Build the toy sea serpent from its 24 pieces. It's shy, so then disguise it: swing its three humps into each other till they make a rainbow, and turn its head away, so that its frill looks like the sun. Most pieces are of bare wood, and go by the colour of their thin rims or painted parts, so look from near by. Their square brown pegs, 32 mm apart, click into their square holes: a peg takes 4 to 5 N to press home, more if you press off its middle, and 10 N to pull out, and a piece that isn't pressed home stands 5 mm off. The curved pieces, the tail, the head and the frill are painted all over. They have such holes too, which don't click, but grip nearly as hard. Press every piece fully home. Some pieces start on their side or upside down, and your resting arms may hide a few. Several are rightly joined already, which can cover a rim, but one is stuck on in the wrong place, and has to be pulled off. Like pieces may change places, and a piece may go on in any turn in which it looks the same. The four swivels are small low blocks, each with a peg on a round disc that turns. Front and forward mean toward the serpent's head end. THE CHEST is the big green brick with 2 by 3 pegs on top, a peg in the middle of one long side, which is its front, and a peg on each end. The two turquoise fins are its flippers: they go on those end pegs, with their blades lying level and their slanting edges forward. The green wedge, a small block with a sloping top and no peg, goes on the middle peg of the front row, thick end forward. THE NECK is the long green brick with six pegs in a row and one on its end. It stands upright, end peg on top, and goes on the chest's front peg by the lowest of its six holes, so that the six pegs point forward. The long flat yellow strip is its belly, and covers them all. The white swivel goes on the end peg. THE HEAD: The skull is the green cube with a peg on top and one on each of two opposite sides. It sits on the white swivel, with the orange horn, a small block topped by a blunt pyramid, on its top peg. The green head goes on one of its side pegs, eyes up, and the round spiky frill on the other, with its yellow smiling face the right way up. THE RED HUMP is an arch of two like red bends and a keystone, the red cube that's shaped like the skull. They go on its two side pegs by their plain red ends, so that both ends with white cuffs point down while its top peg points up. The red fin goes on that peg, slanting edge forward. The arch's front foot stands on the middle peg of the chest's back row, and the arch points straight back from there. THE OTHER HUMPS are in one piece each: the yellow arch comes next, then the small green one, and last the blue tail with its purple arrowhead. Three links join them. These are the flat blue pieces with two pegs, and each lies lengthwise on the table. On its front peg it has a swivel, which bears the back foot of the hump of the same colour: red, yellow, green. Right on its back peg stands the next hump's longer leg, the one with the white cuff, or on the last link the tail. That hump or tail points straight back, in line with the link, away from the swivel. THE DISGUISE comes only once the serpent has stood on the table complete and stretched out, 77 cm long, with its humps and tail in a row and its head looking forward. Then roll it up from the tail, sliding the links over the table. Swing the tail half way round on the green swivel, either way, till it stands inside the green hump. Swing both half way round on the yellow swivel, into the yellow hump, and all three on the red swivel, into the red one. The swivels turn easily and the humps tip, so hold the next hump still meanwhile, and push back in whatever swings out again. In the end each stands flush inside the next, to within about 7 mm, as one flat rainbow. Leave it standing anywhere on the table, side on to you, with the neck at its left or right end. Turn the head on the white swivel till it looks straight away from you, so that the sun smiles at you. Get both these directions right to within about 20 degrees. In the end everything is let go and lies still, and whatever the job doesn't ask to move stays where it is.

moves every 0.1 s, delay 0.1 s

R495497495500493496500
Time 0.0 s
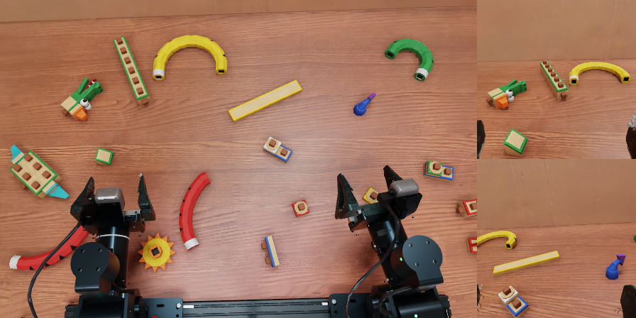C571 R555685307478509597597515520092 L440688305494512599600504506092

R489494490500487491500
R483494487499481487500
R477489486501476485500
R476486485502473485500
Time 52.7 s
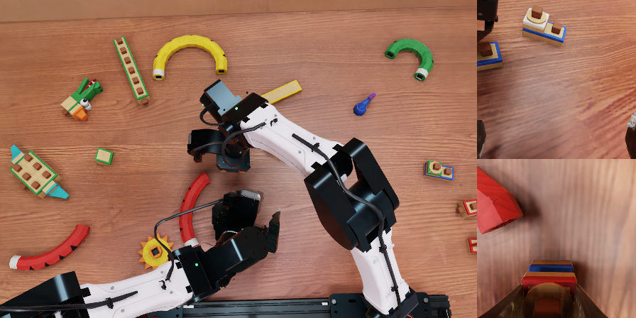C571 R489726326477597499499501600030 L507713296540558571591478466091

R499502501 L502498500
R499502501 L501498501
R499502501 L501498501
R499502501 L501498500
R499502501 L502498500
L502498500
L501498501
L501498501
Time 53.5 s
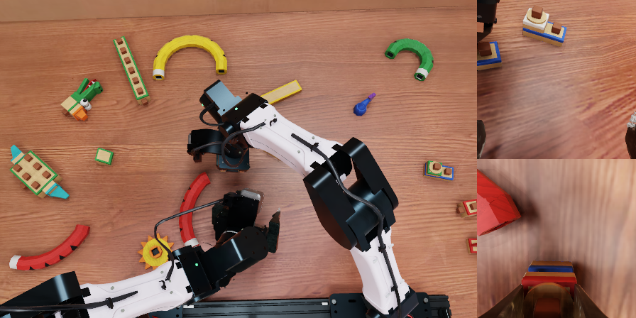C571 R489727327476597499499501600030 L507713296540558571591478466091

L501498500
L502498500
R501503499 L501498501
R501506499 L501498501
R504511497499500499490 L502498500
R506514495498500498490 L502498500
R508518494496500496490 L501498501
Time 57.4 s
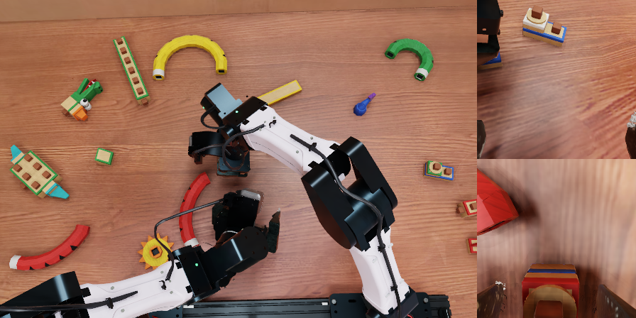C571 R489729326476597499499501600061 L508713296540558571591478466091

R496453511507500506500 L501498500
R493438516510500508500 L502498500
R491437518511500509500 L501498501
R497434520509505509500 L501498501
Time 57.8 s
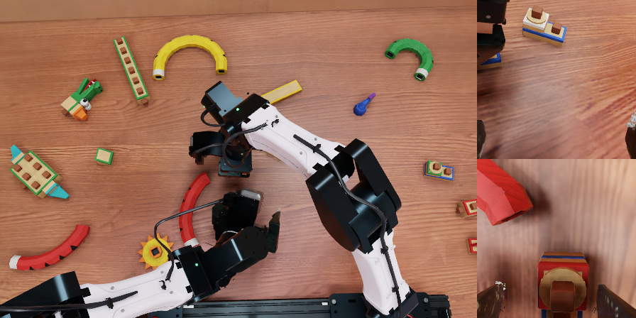C571 R490722326476597499499501600061 L508713296540558571591478466091

R506434519506511508500 L501498500
R508445522504519508500 L502498500
R505455525504524509500 L501498500
R502464521503522508500 L496487505500498499466
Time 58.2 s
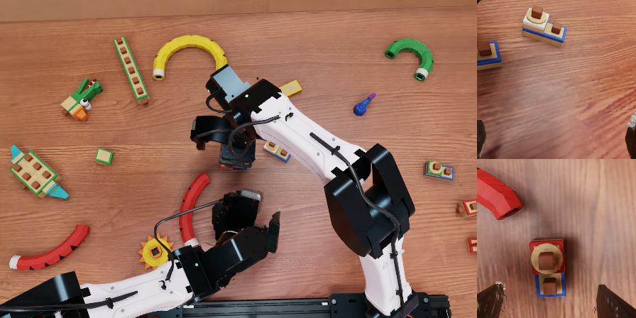C571 R493714328475597501510501600061 L508713296540558571591478466091

R501469518502519507500 L490476510500496498466
R500469519503517507500 L488463515500494495484
R500469519504516507500 L490455519501493492500
R500471519504516506500 L486464520499494494500
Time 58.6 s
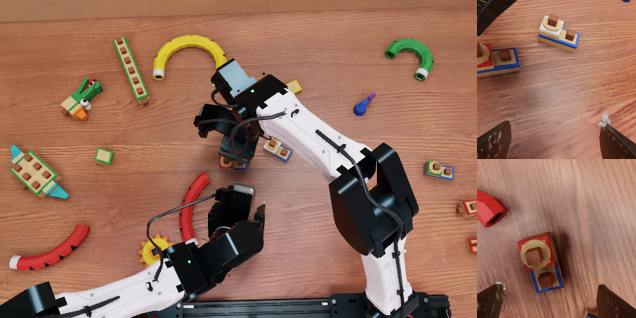C571 R494713331474597503530505595061 L502707299535559572594479472058

R500472519504515506500 L481474521498494497500
R501472520504515506500 L477481521497494499500
R501473520504515506500 L477482521497496499500
R502474521504517506500 L477485525496496500500
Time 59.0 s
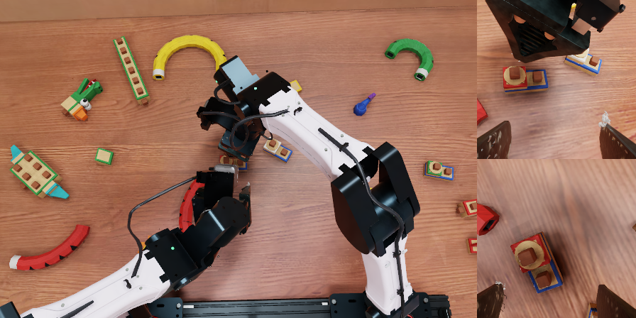C571 R495712332474596504542507590061 L493702306527562573596478484058

R502475521504517505500 L477488528496496501500
R502477521503518505500 L476491529495497503500
R502477520504515505500 L483496522495499503500
R502479521503515504500 L483496523496499502500
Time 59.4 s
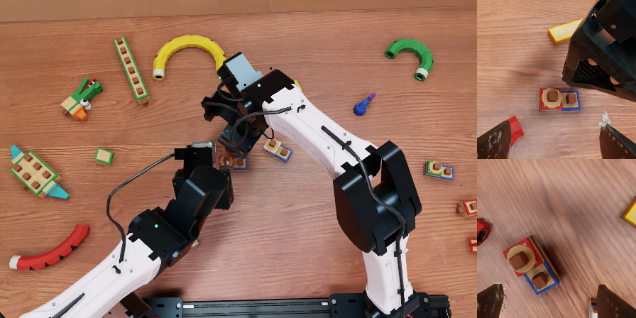C571 R496712334473596506554510584061 L484700315519566573598479493058

R503481521503516504500 L482495526496499502500
R504482521502517504500 L476494531495497503500
R504486518502515503500 L483494524496499502500
R504487519502515502500 L483494525497499501500
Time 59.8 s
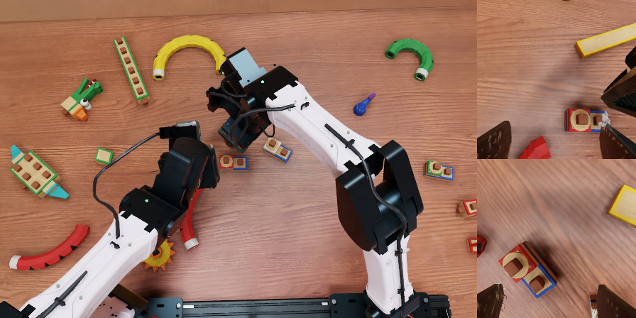C571 R497711336473596508566512574061 L475700325511571570598482502058

R504489520502516502500 L481494527496498501500
R504491521501517502500 L476495532496496502500
R505491520501515502500 L483495525497498502500
R505490520501515502500 L482495526497498502500
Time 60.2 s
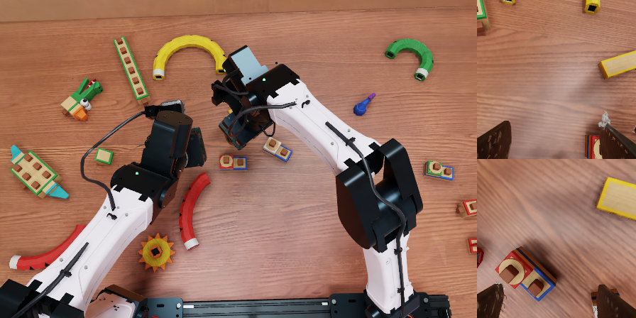C571 R498711338473596509574514566061 L468699332506574568598484509058

R505489520501516502500 L479496528496498502500
R505489521501518502500 L474496534496496502500
R505489518502515502500 L481496526497498501500
R505489518502515502500 L482497526497498501500
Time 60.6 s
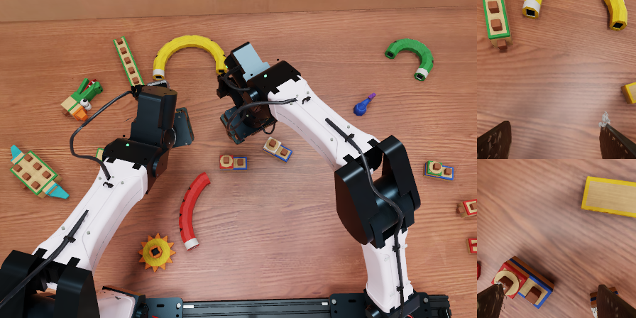C571 R499712341474596510583517553061 L459699343498577564598488517058

R506488519501516502500 L480498529496497501500
R506488520501518502500 L475499535496496501500
R506488519502515502500 L481499527497497501500
R506487518502515502500 L482499527497497501500
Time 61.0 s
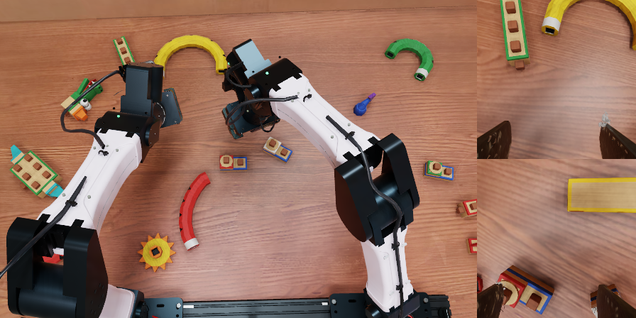C571 R500712342475596511589518542061 L453700351494579561597490523058

R506487519502516502500 L481500530497497501500
R507487520501518502500 L475501537497495502500
R506487518502514501500 L480502526497497501500
R507488518501515501500 L481503527497497502500
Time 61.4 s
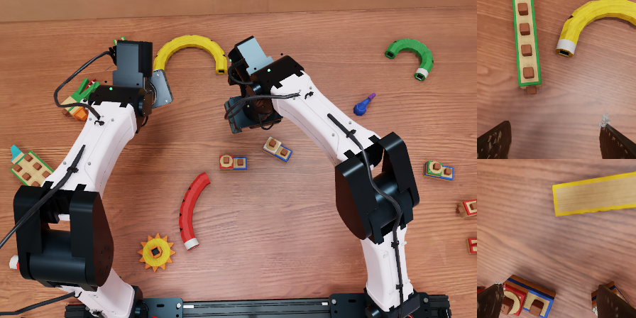C571 R501712345476596513593520529061 L447701361490581557596492528058

R507488518501516501500 L479503530497496502500
R508488520501518502500 L475504538497495502500
R508488518502515501500 L479505527497496502500
R507488517502515501500 L480506527497496502500
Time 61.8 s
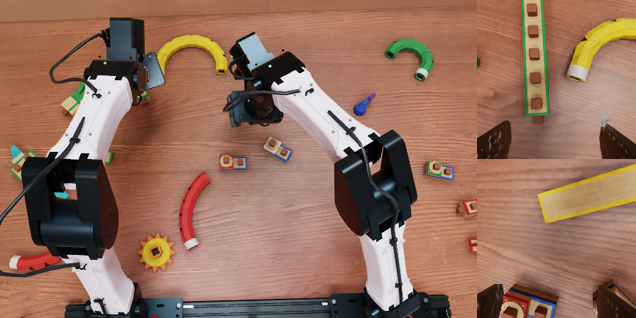C571 R502712347477596514596521516061 L442702371486583554594494533058

R507487518502516501500 L480508530497496502500
R508487519501518502500 L476510537498495502500
R508488517502515501500 L479510525497496502500
R509488519501518501500 L483520519498497502500
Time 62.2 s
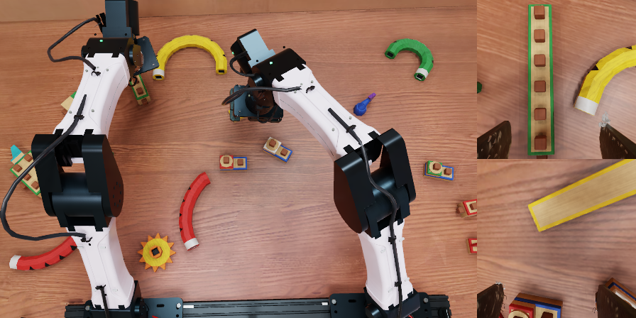C571 R503712349478596515598522500061 L436706382482585550592497538058

R510488520500521501500 L487527517
R509488520501518502500 L490523514
R510488520501520502500 L491520501496499501500
R510487521501523502500 L493512493496500501500
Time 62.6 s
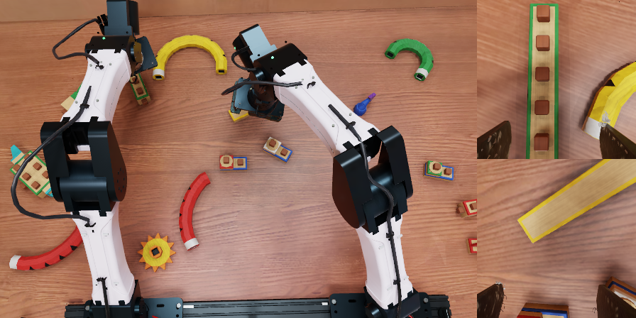C571 R504711351480597515596522486061 L434713385481586548592498539058

R511487523500526502500 L494504495
R512488523500528502500 L494504495
R513488524500529502500 L494504495
R513488523500530502500 L494504495
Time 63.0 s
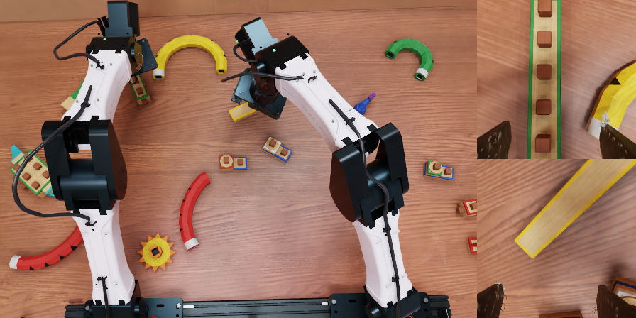C571 R506711354482597516590522463061 L434714385481586548592499539058

R513488523500530502500 L494504495
R514488523500530502500 L495504495
R514488523500530502500 L497504495
R514489523500530501500 L497504495
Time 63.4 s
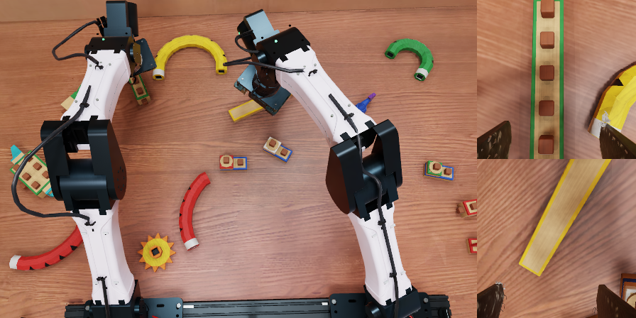C571 R508711358485598516577521439061 L433714385481586547592499539058

R514489523500530501500 L497504495
R514489523500529502500 L497504496
R513495521501525502500 L497503496
R512500519502521501500 L497502496
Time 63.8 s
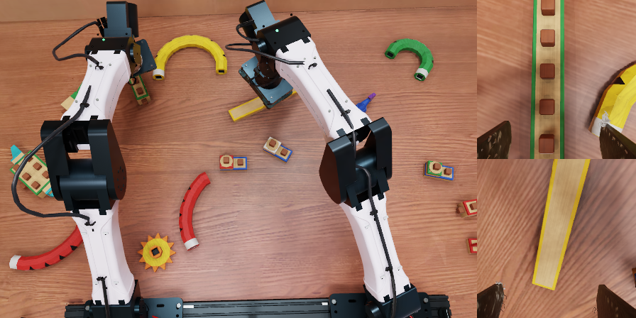C571 R510711362488598514557518420061 L433715384481586547592499539058

R511502515502516500500 L497503496
R509499514503512500500 L497503496
R508496512503508499500 L497503496
R509495510503505499500 L497503496
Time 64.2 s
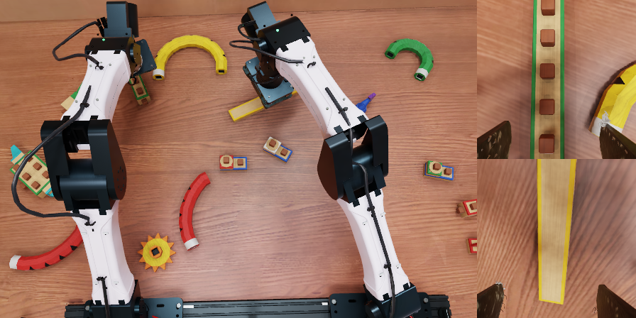C571 R511714364490599513545516412061 L433715384481586547592499539058

R509497507502504498500 L497502496
R510498504501503497500 L497501497
R511500503500502497500 L498500498
R511500503501502497500
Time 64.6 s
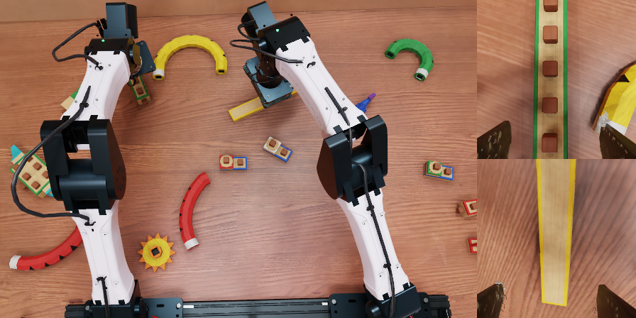C571 R511714364490599513544516412061 L433716384481587546592500539058

R510500504501502497500
R511500503501502497500 L499498499
R510498504501502498500
R510498504501502498500 L499498500
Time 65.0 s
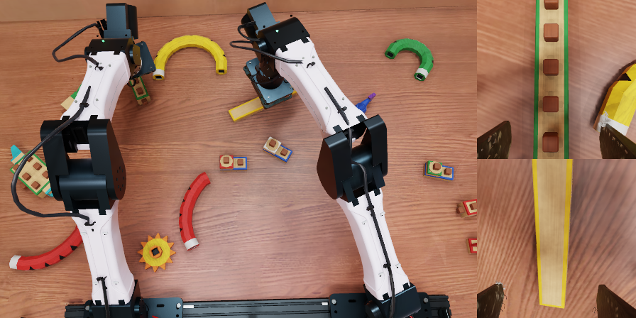C571 R511715364491599512544515411061 L433716384481587546592500539058

R509496505502502498500 L499498500
R509496505502502498500 L499498500
R510497505502502498500 L499498500
R509497505501502498500 L499498500
R510496505501502498500 L499498500
R509495505502502498500 L500498500
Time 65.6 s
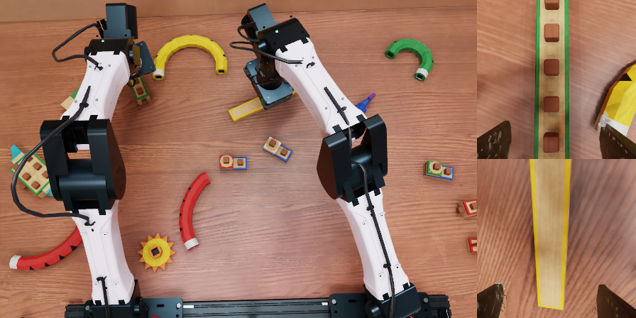C571 R512716364491599512544515411061 L432716384480587546592500539058

R508494507503502498500 L500498500
R509494505502502498500 L500498500
R510508505500501497500 L498508506
R511522504499501497500 L495517513
R511530506499501497500 L493525517
R512533506498501496500 L493531519
R511521506499500497500 L496523514
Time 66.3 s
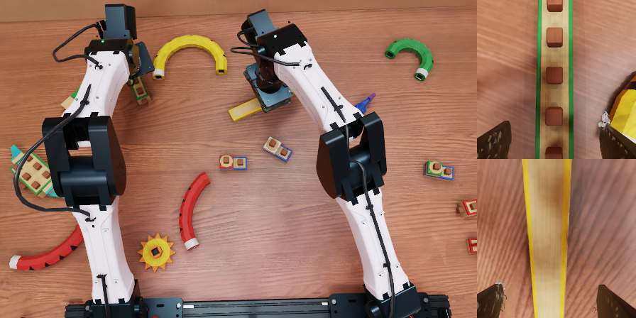C571 R512722364491599511544514411061 L431720386480587545592501540058

R509517506 L497517514
R508514507 L498512517
R508514505 L498512517
R509514505 L499514514
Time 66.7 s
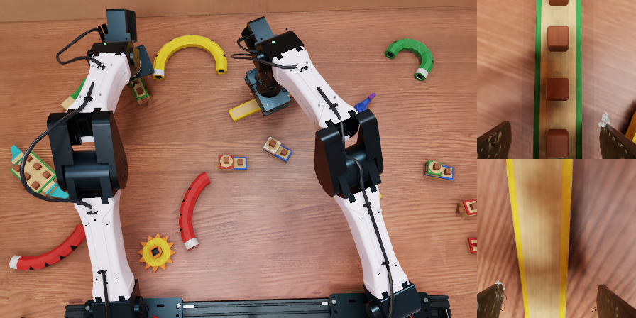C571 R512728365492599511543513411061 L429726388480587545592501540058

R509513505 L499514512
R508510505 L500511512
R508506506 L500509511
R508505507502500498500 L501507510
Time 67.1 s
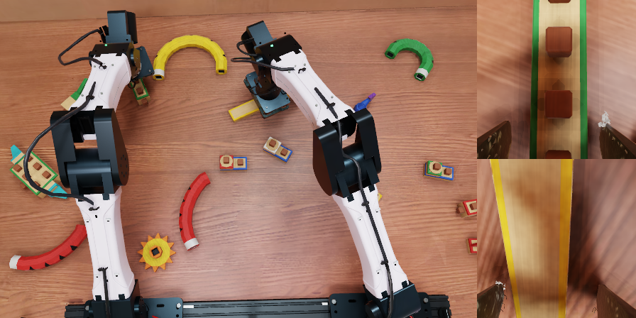C571 R512731365492599510543513411061 L428729389479587544592502540058

R507502509503500498500 L501505508
R506500510503500499500 L502503507
R506498511504500499500 L502502506
R506498511504500499500 L502502506
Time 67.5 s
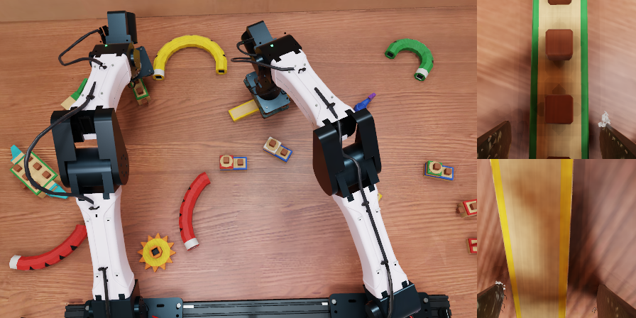C571 R512731365492599510543513411061 L428729390479587545592502540058

R506498511504500499500 L502502506
R506498511504500499500 L502502506
R506498511504500499500 L502502506
R506498511504500499500 L502502506
R506498511504500499500 L502502505
R506498510504500499500 L502503504
R506499510504500499500 L501503502
R507499508 L501503502
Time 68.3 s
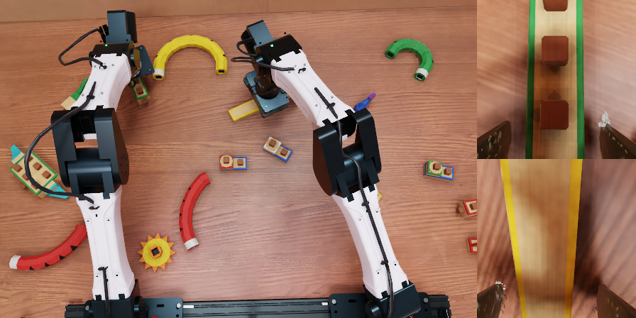C571 R511731367491599512543515411061 L428729391480587546592501540058

R509500504 L501503502
R509500504 L501503502
R509500504 L501502502
R509500504 L501502502
R509500504 L501501501
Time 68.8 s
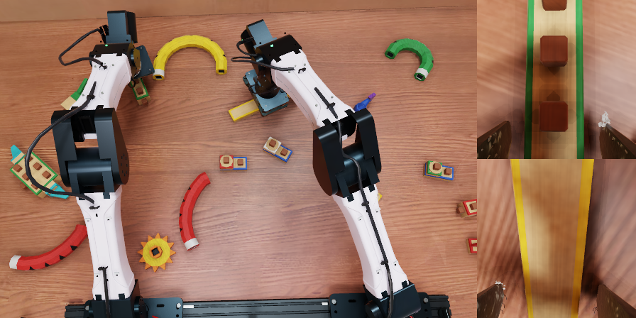C571 R511731367491599513543516411061 L428730391480587546592500539058

R509500504
R508500504
R508500504
R508500504
R508500504
R508500504
R510500505501501497500
R513500505501501496500
R514499506501501496500
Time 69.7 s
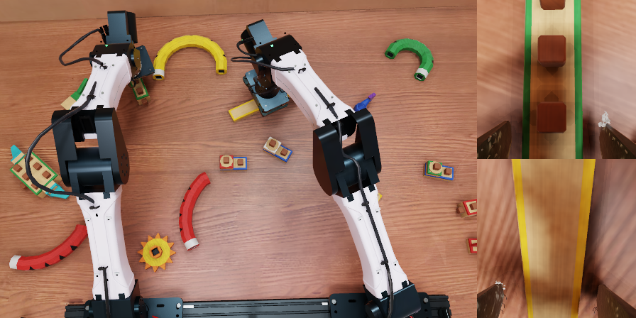C571 R513731368492599514543516411061 L428730391480587546592500539058

R510499504500501497500
hold
R497499501
R494499500
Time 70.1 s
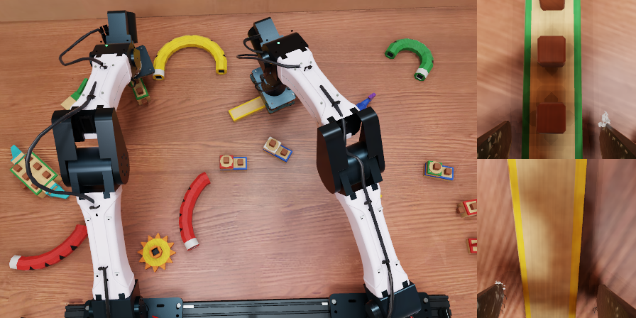C571 R516731369494599514543516411061 L428730391480587546592500539058

R491499499500499501500
R489499499500499502500
R490499499
R490499498
R490499497
R491499497
R491499498
R491499497
R491499498
R491499497
R491499497
R491499497
R491499497
R491499497
R491499497
R490499498
R488498498
R488498499500499502500
R488497501501499503500
R489498500
R489498499
R491499498
R492499498500499501500
R492499497
R492499497
R492499497
R492499497
R492499497
R492499497
R492499497
R492499497
R493499498
R492499497
R492499497
R492499497
R492499497
R490497499500499502500
R488495500501499503500
R486494501501499503500
R485492502501499504500
R485492502502499504500
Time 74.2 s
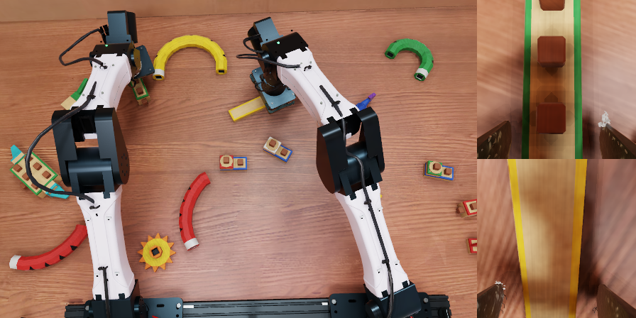C571 R516731369494599514543515411061 L428730391480587546592500539058

R485492502501499504500
R488494500501499503500
R490496499500499502500
R492498497
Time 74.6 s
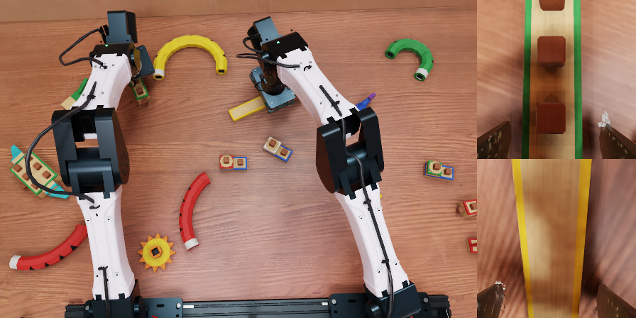C571 R515731369494599514543516411061 L428730391480587546592500539058

R493500496
R493500496
R492500495
R492500495
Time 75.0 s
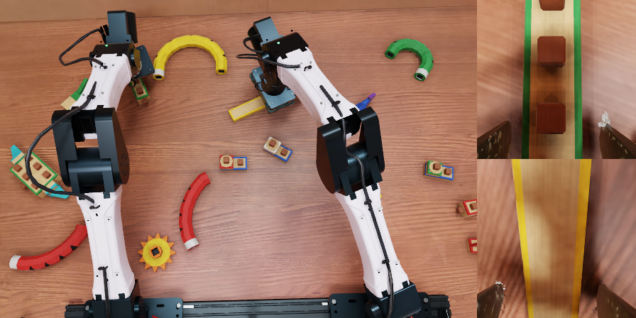C571 R515731369494599515543516411061 L428730391480587546592500539058

R491500495
R491500495
R492500495
R492500495
R492500495
R491500495
R491500495
R491500495
R492500495
R492500495
R496500498499499501500
R500500500500500500500
R498475503504500502500 L503486489
R496451505507500503500 L506472478
R495436502507500503500 L510452470499500500500
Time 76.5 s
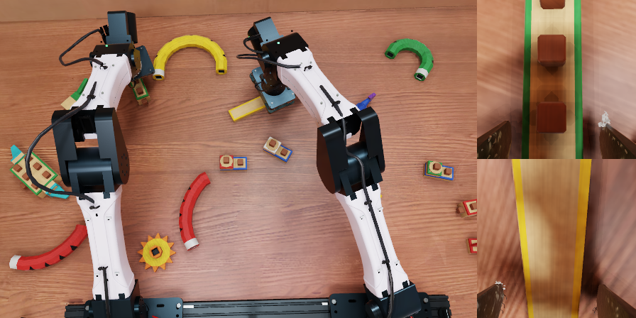C571 R516731369494599515543516411061 L429731388481588543592501539058

R493420502509499505500 L513427473
R490424509512499506500 L509433485505499500500
R487431507512499506500 L508465492504499500500
R487443502508499505500 L506501492
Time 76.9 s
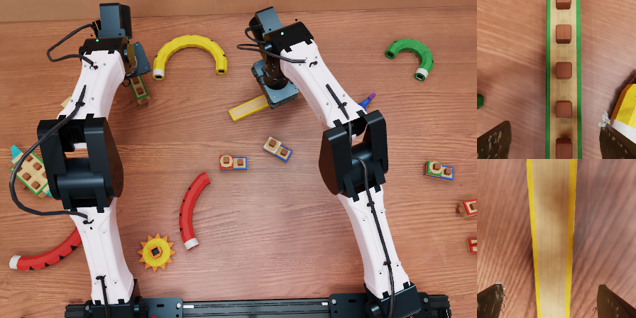C571 R516721368494599515542516411061 L430715384481587545592500539058

R487454499506499505500 L504515490496499500500
R488467502506499504500 L504510493497499500500
R489479499503499503500 L504506496
R490483498502499503500 L504505497499499500500
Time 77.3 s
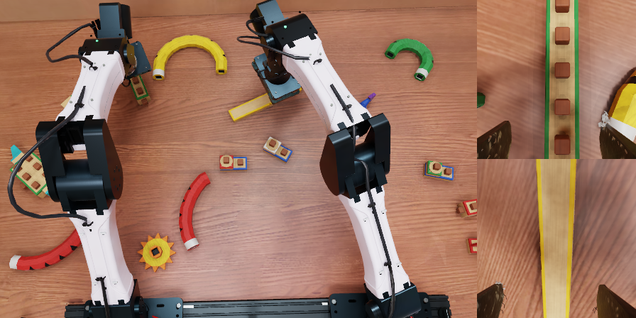C571 R517715367494599515542516411061 L430716383481587545592500540058

R490486499502499503500 L504504498
R490489499502499503500 L504502499
R491492497501499502500 L504501500
R492495496500499502500 L504500501500500501500
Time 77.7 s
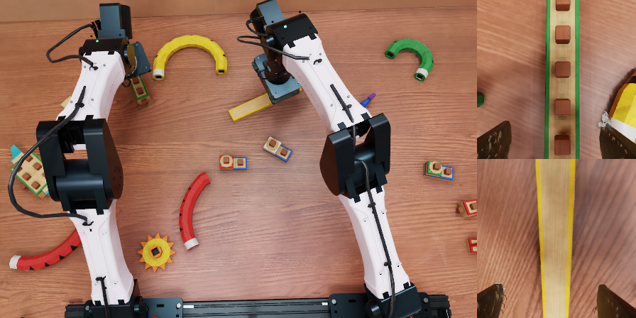C571 R517715367494599515542516411061 L430716383481587545592500540058

R492497495499499502500 L504498502
R492497495 L504498502
R491496496 L504497501
R491496496 L504499500
